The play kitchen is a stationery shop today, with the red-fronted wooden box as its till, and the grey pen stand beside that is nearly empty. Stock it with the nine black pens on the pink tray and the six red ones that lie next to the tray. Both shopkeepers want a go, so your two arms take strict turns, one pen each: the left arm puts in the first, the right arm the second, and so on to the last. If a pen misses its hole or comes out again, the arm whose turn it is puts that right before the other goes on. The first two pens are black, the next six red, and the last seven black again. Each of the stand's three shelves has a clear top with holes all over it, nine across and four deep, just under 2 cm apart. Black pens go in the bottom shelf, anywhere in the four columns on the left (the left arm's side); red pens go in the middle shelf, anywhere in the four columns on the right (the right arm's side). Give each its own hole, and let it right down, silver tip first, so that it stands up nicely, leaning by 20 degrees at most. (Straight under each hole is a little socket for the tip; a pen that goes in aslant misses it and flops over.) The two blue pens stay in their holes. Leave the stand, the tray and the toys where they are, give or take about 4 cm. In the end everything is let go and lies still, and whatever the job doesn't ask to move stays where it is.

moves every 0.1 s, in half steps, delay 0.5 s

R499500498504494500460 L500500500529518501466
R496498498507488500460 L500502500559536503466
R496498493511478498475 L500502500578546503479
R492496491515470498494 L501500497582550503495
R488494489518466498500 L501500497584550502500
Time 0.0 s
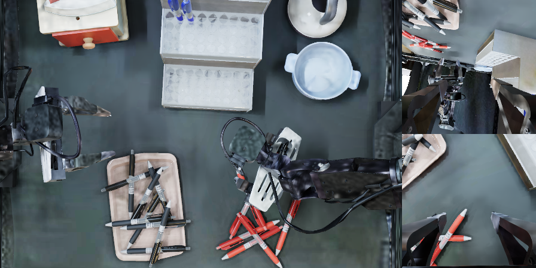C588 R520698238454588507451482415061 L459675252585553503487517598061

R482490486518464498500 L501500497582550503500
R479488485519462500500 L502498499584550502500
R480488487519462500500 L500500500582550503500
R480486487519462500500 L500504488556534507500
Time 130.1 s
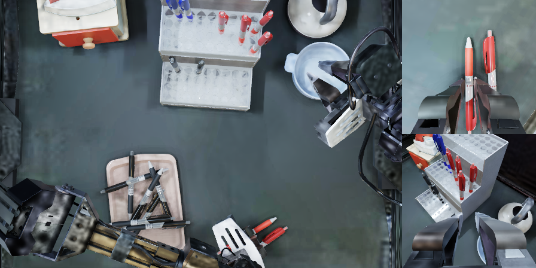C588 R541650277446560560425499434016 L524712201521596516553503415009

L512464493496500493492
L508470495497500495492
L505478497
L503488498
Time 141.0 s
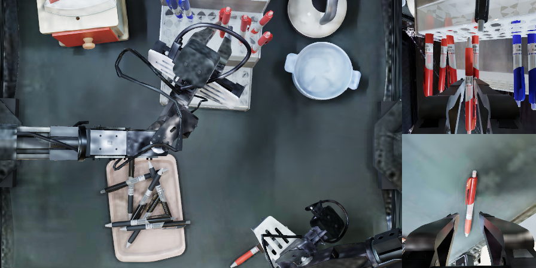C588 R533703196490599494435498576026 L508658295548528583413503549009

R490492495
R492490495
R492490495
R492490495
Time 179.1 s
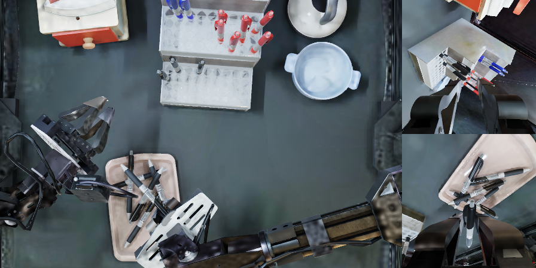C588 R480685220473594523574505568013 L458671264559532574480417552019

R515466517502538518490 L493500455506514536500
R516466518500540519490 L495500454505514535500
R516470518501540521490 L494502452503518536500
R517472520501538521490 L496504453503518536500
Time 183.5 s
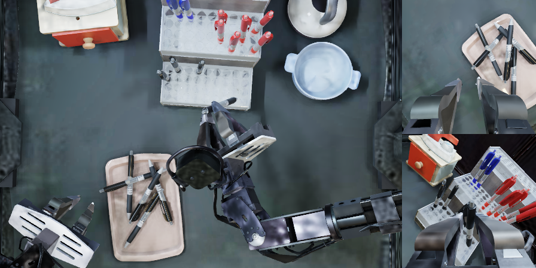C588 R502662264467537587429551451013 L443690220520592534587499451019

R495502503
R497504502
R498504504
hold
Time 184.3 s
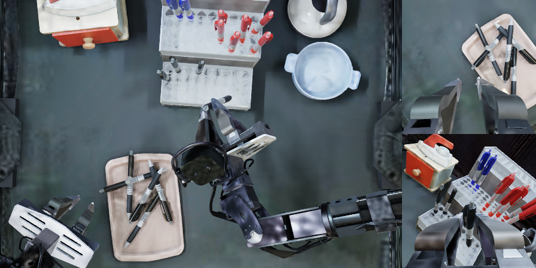C588 R501662266467534588424546454013 L443690220520592534587499451019

R490500514495498508490 L521500499500500500508
R480502529491498515490 L541502498500500500508
R471506549486498523490 L564510500500500500505
R468508558482498528490 L575516500
R470506550485498526490 L568516500
R478508540486498523490 L561520499
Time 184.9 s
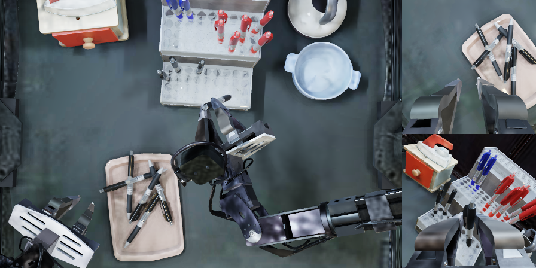C588 R501662266466533588423545454013 L444690220520592534587499450022

R482510528487498520490 L551522499
R483510522488496519490 L547522499
R487510520491498515490 L539518499
R491506515493498511490 L529512501
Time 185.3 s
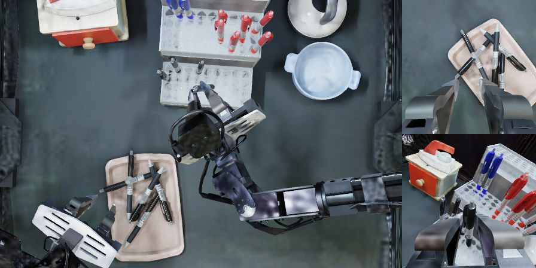C588 R496664274462536585419530450013 L453692220520592534587500450026

R494506509495498508490 L520512502
R495508503494498506490 L517510501
R497508502494498506490 L514512500
R499508503496500505490 L514510500
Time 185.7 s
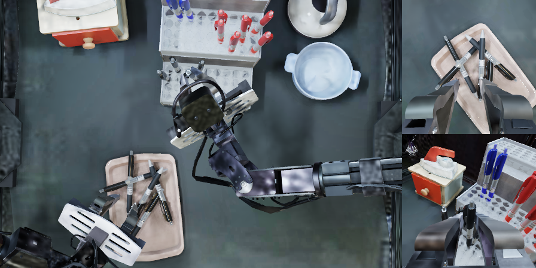C588 R492667280456538582416514448013 L463697220520592534587500450026

R499506503497498507490 L513510501
R498508501496498505490 L513510501
R499506503498498504490 L511508503
R499504503 L507502500
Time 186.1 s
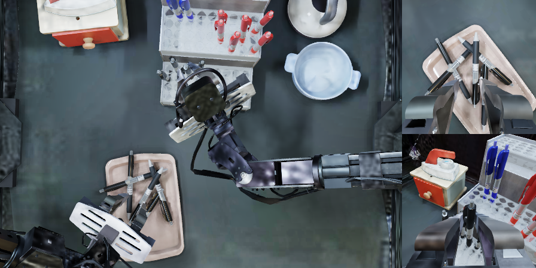C588 R491668281454538580415507447013 L466699220520592534587500450027

L504498500
L502498499
L502498499
hold
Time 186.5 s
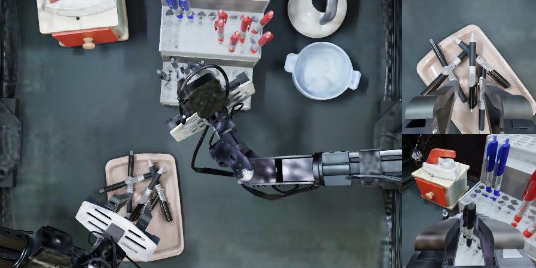C588 R491669282452538579415503447013 L468701220520592534587500450027

L502496499
hold
L502496499
hold
R502514499501500497490 L495512508503500501500
R503530498500500496490 L492528514504500502500
R502522499 L489526512
R502522499 L490528514
R500522500 L494528513
R499526498 L495530515
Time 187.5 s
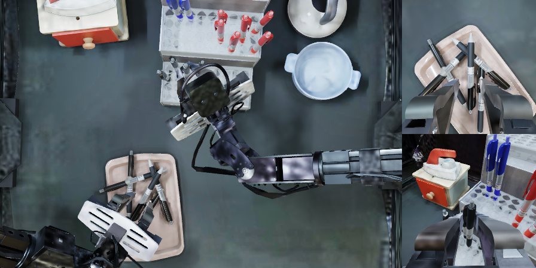C588 R491670282451538579416503447013 L468701220520592534587499450027

R500526500 L494528513
R501520497 L493522511
R502518499 L493520507
R503518501 L495520508
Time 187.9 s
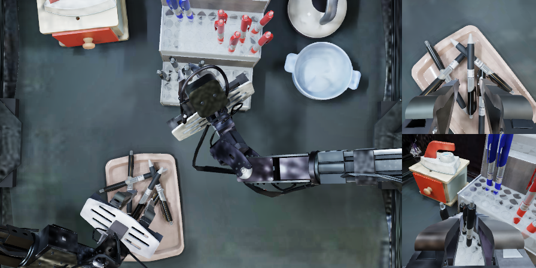C588 R491674282452539579416504447013 L469705221521592534586499449027

R502520499 L495520508501498502500
R502516499 L497516507
R500510500 L497514507
R499508498499500503490 L500512507500498500500
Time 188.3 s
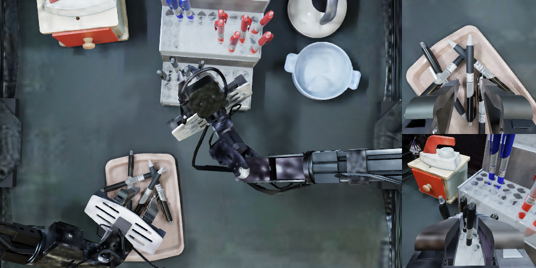C588 R491677282452539579416504446013 L470707222521592534586500449027

R499504498 L498510508
L496508505
L493510504
L492510505
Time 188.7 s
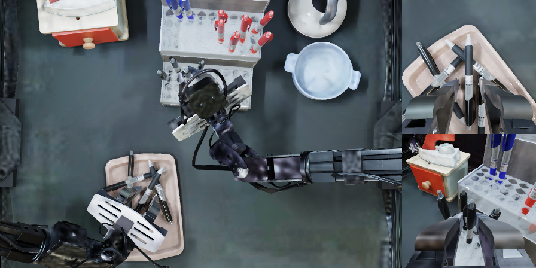C588 R491680282452539579416504446013 L470709222521592534586499450027

L492508505
L492508505
L492508505
L493506504
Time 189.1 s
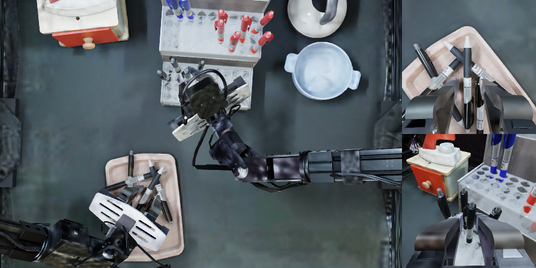C588 R491681282451539578416503446013 L471709223522592534586498450027

L495504503
hold
hold
hold
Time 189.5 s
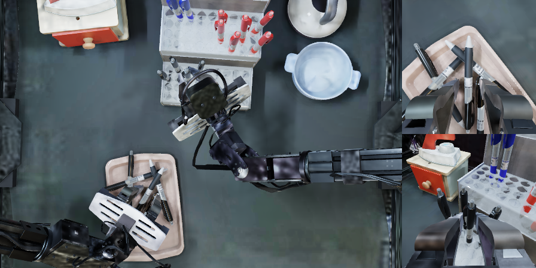C588 R491681282451539578416503446013 L471709223521592534587499450027

hold
hold
hold
R500498500500500500514 L500500500500500500474
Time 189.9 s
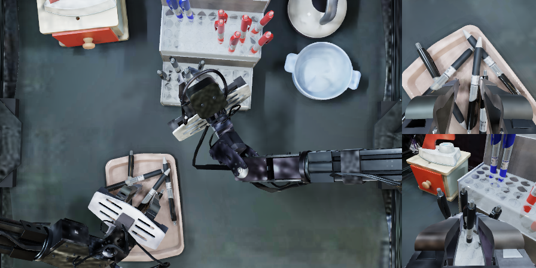C588 R491681282451539578416503446013 L470710223521592534587499450027

R500498500500500500507 L498500501500500500474
L500498500500500500486
L499498498500500500492
L502500499500500500492
L502498499500500500492
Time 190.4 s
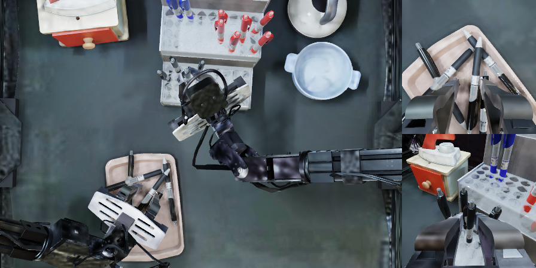C588 R491681282451539578416503446014 L470710223521592534587499450020

hold
R506500487
R514498473
R515494467503492493500 L502486499
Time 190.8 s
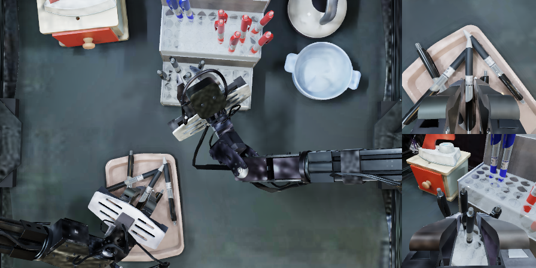C588 R491681282451539578416503446020 L470710223521592534587499450010

R512488466506484487500 L502472499
R510490470511478479500 L504452502493494493492
R507490470512472474500 L510438501487488482492
R505492466512470471500 L509438506481480477492
R505492466512468471500 L503450512477476474492
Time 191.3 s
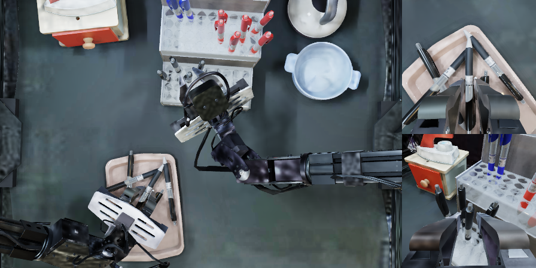C588 R493681279452539579416505446020 L470710224520592535587500451010

R505494464511468472500 L504456514476474473492
R505498464511468472500 L504460514475472471492
R505500459511470472500 L502464515475472471492
R505502459512470471500 L505462516475474471492
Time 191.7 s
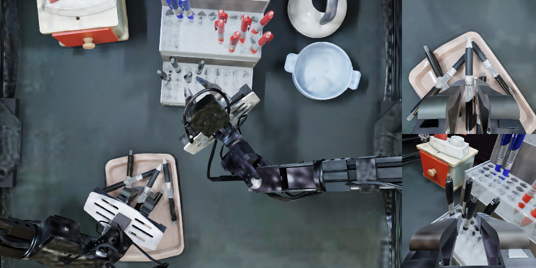C588 R494680275447541574427522435020 L470702224524592531590491457010

R504502457512468471500 L506464520476474473492
R504502457511468472500 L506466520477474472492
R505502455511470472500 L505470523477474472492
R502504451511470472500 L507470522475474471492
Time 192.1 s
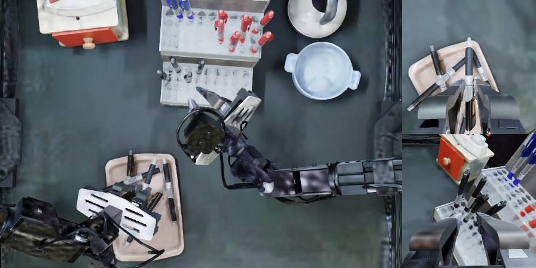C588 R495679270442546567446540426020 L471696227534591522593471476010

R504506450511470472500 L506472525475474471492
R502506451509470473500 L505474527475474471492
R501504450509470473500 L505474527477474472492
R500502448509470473500 L505478527477474472492
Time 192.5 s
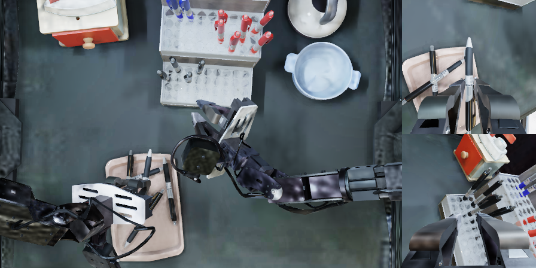C588 R496680264439551561467554422020 L471691230545588517589456495010

R498500444509470473500 L507478526477476472492
R494500442507470474500 L507478526477476472492
R494498442507470474500 L508480528477476472492
R495500444507472474500 L508482528479478473492
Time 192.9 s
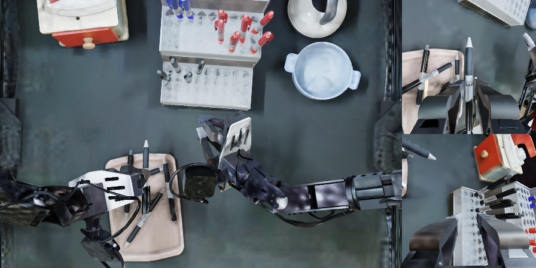C588 R498682257439558555494565424020 L472686234557581513579442518009

R497506443509472473500 L508484528479478473492
R496508441509470473500 L506486529480478472492
R496510441509470473500 L506488532481478474492
R496510441509472473500 L507490531482480476492
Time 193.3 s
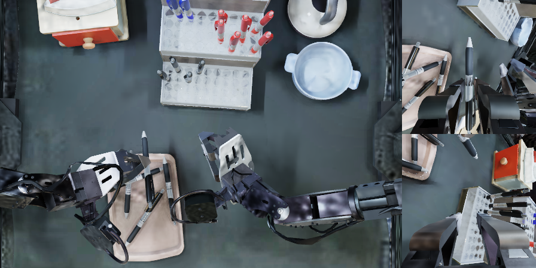C588 R499683250442565548521570432020 L473682239568572513563434541009

R496510441509472473500 L507490531484478475492
R496508441508470471500 L507492533484476475492
R496508441508470471500 L507492531484478475492
R496508441509472473500 L507496533482476476492
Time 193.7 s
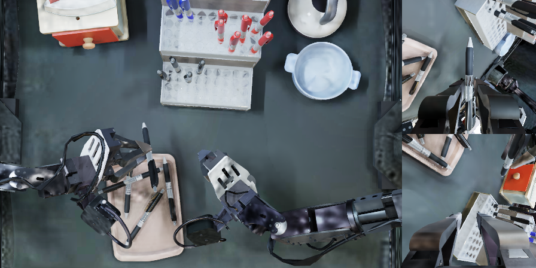C588 R499684242446572544546569444020 L475679245577561515541433562009

R498508440509472473500 L508498535482474476492
R498508440508470471500 L509502532482474476492
R498508440508470471500 L510502534481474474492
R498508444509472473500 L509500532481474474492
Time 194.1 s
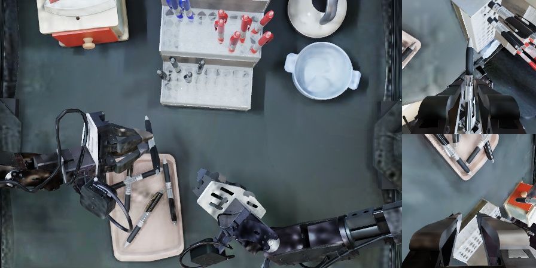C588 R500686234453578541568561460020 L476677250584550520519438577009

R497506443509470473500 L509502532481474477492
R500508443511470472500 L509502532481474477492
R500506443510470470500 L509504532480472475492
R499506446510470470500 L510500531479472473492
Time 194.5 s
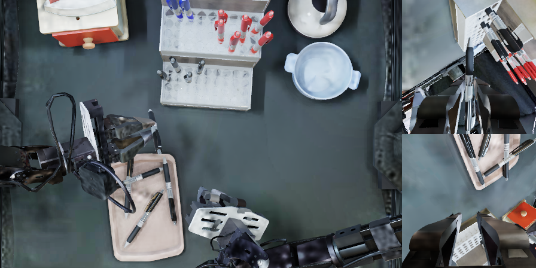C588 R501688226462583540584549479020 L478675255588539528495449586009

R500504448509470473500 L514498529479472473492
R500504448509470473500 L516496525480474472492
R501502460505482482500 L515496512488484481492
R499500465505484485500 L514496510488484481492
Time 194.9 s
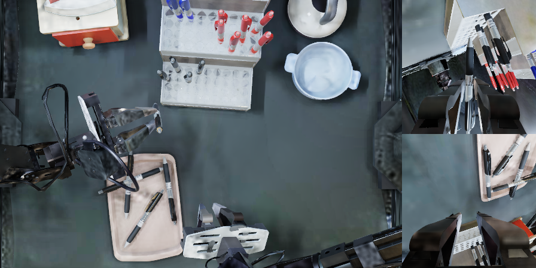C588 R501690218470586541594533499020 L479675261588530538473465590009

R498500466504480483500 L515496512484480479492
R497498469501484487500 L513496506489486483492
R499498472501488490500 L515496505488486481492
R498498475502488492500 L514498503486484481492
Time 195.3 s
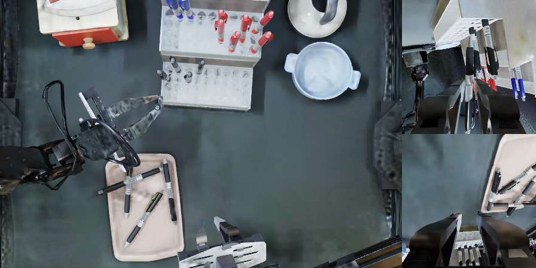C588 R502692211479588543597515517020 L480675267584523549454482587009

R498498478500490493500 L515496502487484482492
R499498479500492496500 L514498500487484482492
R498496482 L515498502486482481492
R496496486 L516498499487484480492
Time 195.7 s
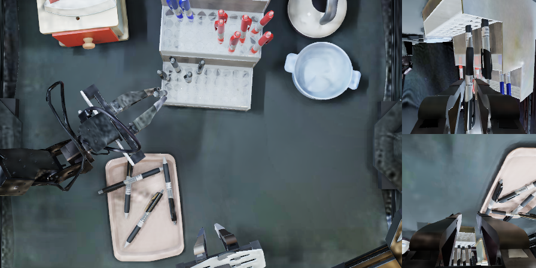C588 R502692208484588545596504526020 L481675270580519557443496582009

R496494486 L514498500489488483492
R498496485 L511498495495494492492
R499496487 L509496492
R499498494 L506498491
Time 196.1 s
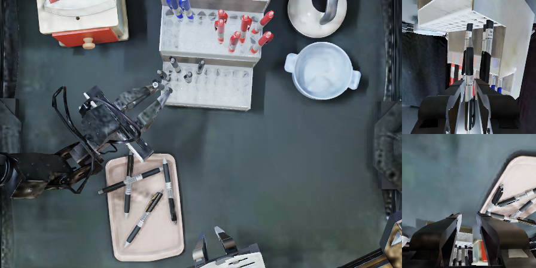C588 R502692206486587546595499530020 L483675272575517564434510574009

L508496490
L510496489
L508496490
L506498491
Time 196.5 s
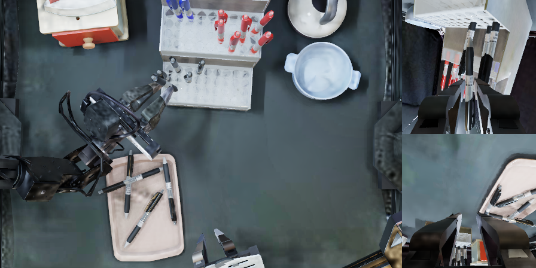C588 R502692205485588546595500531020 L484676274571516569429521568009

L504498495
L502498496
hold
hold
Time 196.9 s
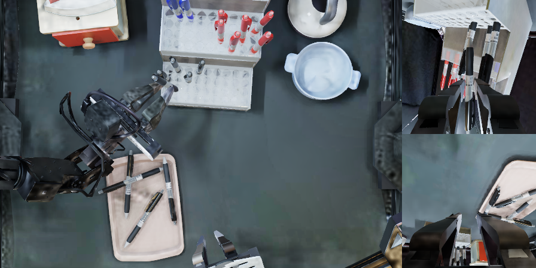C588 R502692204485588545595500532020 L484675273571516569429521567009

L503502505501500506492
L510504508501502513492
L509512514500500519492
L506512517499498517492
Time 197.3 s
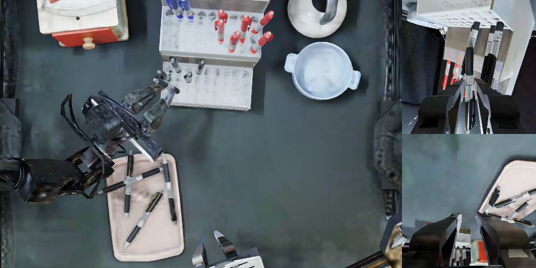C588 R502692204485588545595500532020 L485675272571515569430521568009

L506508520498498515492
L506506520499498513492
L503508517499498513492
L502508515499496513492
L499508513499496510492
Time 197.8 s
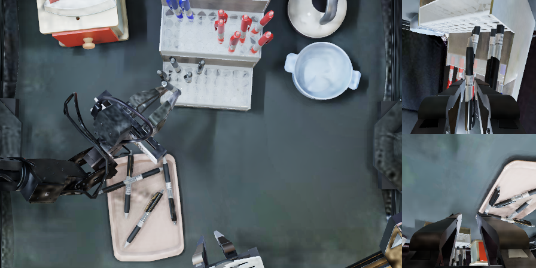C588 R502692204485588545595500532020 L487677272571521567430512570009

L499504513498496504492
L497504511
L499500513
L497502511
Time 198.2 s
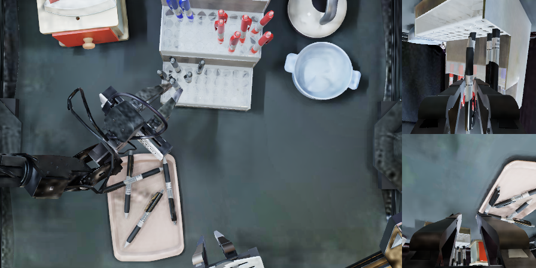C588 R502692204485588545595500532020 L488679273569527567430505571009

L497500511
L497500511
L498502508
L500500504
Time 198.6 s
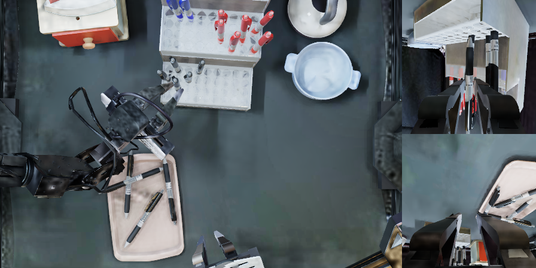C588 R502692204485588545595500532020 L488680274568529567429504571009

hold
hold
hold
hold
hold
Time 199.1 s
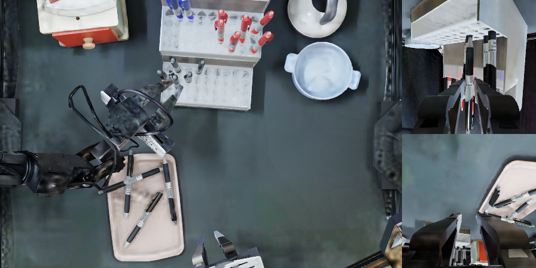C588 R502692204485588545595500532020 L488680275568529568429504570009

L498516501502500503492
L496532500503500508492
L497524502503500508492
L498520501
L498522501
L499526498
L497522499
L497518499
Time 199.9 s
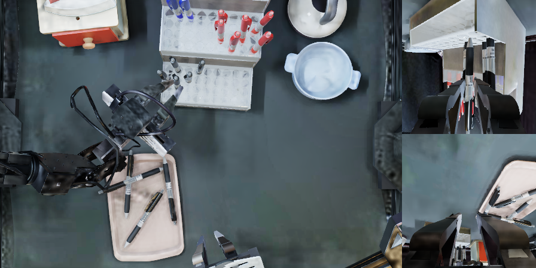C588 R502692204485588545595500532020 L488683275567530568428501570009

L497516499
L497518499
L496518500
L496514500
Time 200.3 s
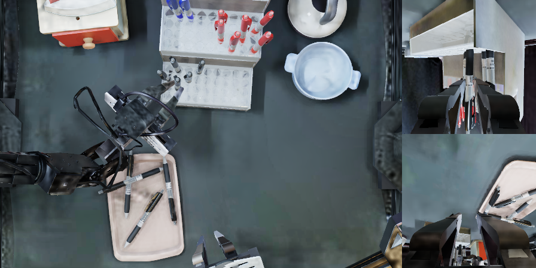C588 R502692204485588545595500532020 L488687275566531568428500570009

L498508497501502497492
L498504497500502496492
hold
L496504498
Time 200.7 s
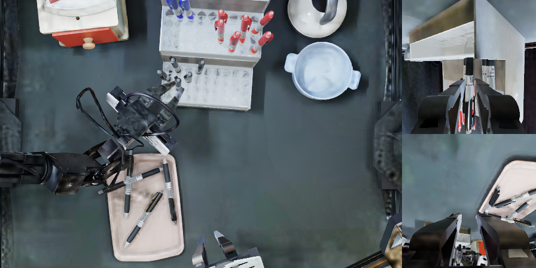C588 R502692204485588545595500532020 L488690275566531568428500570009

L494502499
L496502498
L494504499
L496502500
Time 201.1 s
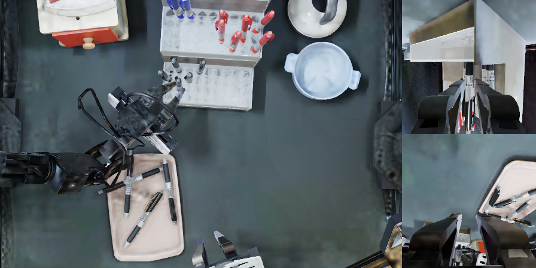C588 R502692204485588545595500532020 L489691275567530568428502569009

hold
hold
hold
hold
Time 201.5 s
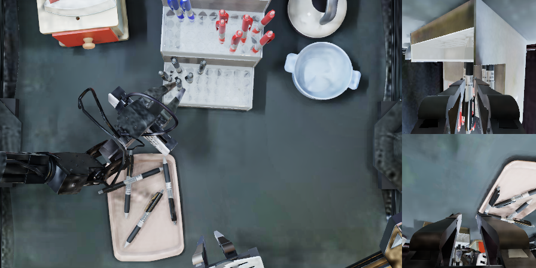C588 R502692204485588545595500532020 L489691275567530568429502570009

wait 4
R500500500500500500507 L499500498500500500514
R500502500498500501507 L500500500500500500507
hold
hold
R504502502
hold
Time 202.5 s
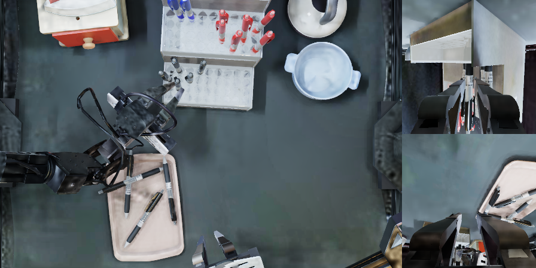C588 R502692204485588545595500532021 L488691275567530568429502570010

hold
R500496500494542520500 L489498490
R501498502486582542500 L479500478
R500498500483602551500 L469494463497500502500
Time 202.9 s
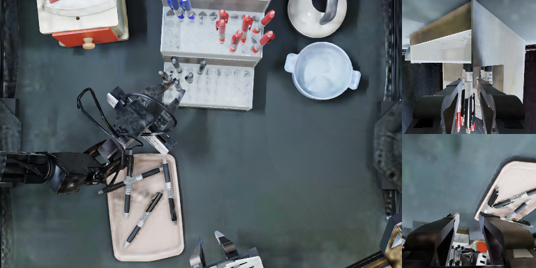C588 R502692204484588545595501532026 L488691275567530568429502570016

R499498498481606552500 L462490455493502504500
R496496498481604552500 L455474455489502509500
R494496499483600551500 L448460459487502513500
R492496498487568536500 L462468470488500510500
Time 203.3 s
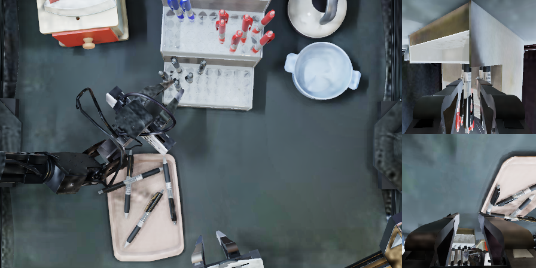C588 R502692204485588545598509516026 L487691275567530568428501570016

R492494498487568536500 L465462475488500510500
R492496498484582543500 L463452478485500514500
R492494498487568536500 L470458479488502510500
R491494501487574539500 L472464478486502509500
